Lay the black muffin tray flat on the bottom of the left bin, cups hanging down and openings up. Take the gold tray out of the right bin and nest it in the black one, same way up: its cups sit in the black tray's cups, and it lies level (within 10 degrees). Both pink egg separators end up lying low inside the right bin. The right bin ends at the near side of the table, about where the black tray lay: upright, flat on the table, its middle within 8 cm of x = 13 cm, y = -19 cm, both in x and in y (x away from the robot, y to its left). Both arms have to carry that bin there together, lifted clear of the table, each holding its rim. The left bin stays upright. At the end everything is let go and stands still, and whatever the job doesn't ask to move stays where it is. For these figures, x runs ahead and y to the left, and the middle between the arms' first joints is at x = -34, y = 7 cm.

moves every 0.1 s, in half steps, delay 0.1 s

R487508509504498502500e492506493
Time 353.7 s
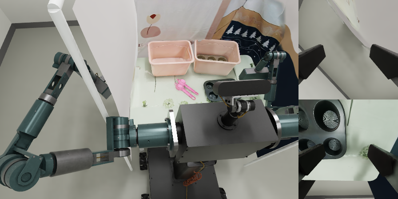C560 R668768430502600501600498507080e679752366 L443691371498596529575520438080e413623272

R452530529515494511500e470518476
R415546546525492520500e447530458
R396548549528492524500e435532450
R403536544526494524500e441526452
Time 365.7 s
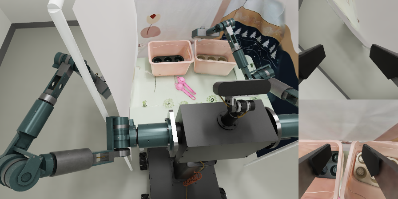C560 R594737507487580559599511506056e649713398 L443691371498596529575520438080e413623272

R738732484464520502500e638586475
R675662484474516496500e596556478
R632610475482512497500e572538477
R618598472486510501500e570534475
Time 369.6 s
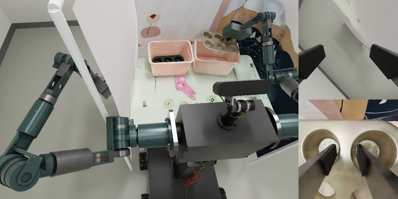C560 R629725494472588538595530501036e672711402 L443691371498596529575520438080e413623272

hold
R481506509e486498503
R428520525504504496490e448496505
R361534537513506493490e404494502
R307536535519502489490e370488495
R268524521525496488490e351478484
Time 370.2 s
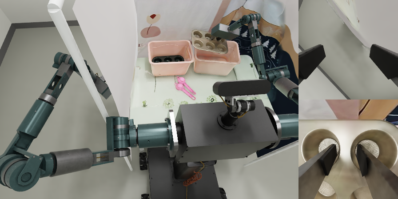C560 R604732503479585548597525499036e656709401 L443691371498596529575520438080e413623272

R255504500531492488490e352472472
R267486480535486488490e366470463
R308478467531484492490e396474463
R378482470518490495490e438484474
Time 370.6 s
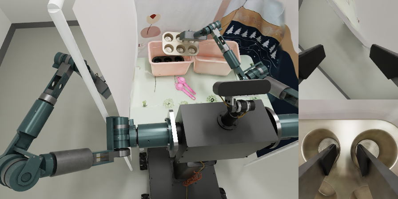C560 R557730501481573566598515512037e631704396 L443691371498596529575520438080e413623272

R453492487508496499490e477492490
R490498495
hold
hold
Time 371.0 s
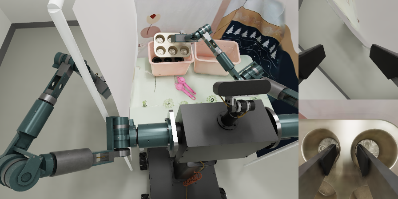C560 R551729499480571568598514514037e625703394 L443691371498596529575520438080e413623272

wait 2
R500520506e498500498
R499568520500504498490e490504493
R498626524502506496490e483508487
R495662514502504494490e481514483
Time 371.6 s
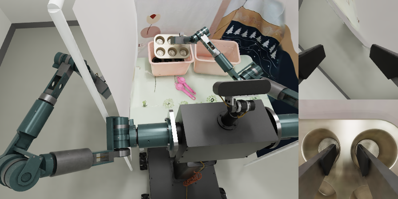C560 R551743503482570570598514511037e624704393 L443691371498596529575520438080e413623272

R498672498503500492490e477512480
R495648482e483514483
R499598482500496496490e489508489
R499540488e498504496
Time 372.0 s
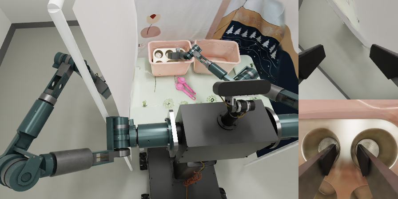C560 R551773502485569570599509513037e620706390 L443691371498596529575520438080e413623272

R500504498
R500500502
hold
hold
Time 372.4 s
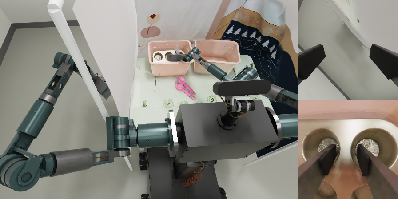C560 R550773502484569571599509513038e620706390 L443691371498596529575520438080e413623272

R500500500498500500514
R500500500500500500511
R500498500500500500506e504506500
hold
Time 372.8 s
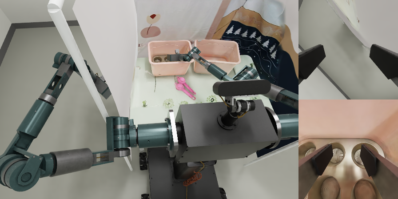C560 R550773502484569571599509513050e620705390 L443691371498596529575520438080e413623272

hold
hold
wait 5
R500492500e504504500
R496466500e512504505
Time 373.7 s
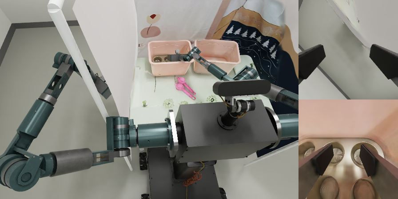C560 R550772502484569570599510513049e621706390 L443691371498596529575520438080e413623272

R488436493496498502500e517502509
R479414479492492501500e525502514
R467404454490484501500e533502518
R455404421488474499500e537500519
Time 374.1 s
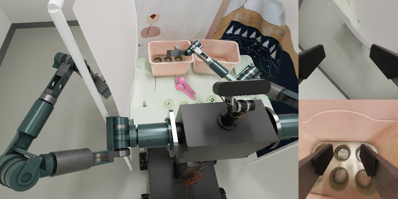C560 R545756495479574564598512518049e625706392 L443691371498596529575520438080e413623272

R457418389486466493500e537498519
R459430365485460491500e535496518
R474452354485456485500e533496516
R487468361487460485500e527496514
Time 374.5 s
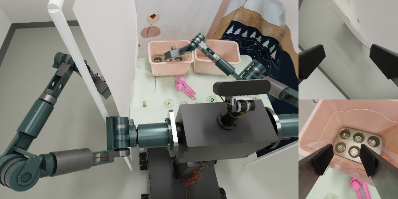C560 R537742466469583546589509545049e632706396 L443691371498596529575520438080e413623272

R501482388491468485500e523496510
R504492434495480490500e514498507
R501496478498492498500e506500502
hold
